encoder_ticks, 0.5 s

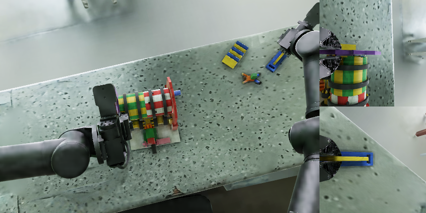R joints -66 -38 43 -28 -95 40 -47, 615 -579 44, 32 -39 -86, -79 -62 -1, 8. L joints -91 44 -103 -133 137 -7 82, 415 69 157, 51 0 -86, 2 -100 2, 12. Camera 148 -13 1018, 31 -5 -95, -17 -99 0
1291,1616,2532,1733,965,2500,1516,8,1009,2546,872,539,3610,1972,2980,12

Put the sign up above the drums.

1304,1560,2483,1609,901,2540,1399,0,1009,2546,872,539,3610,1972,2980,12
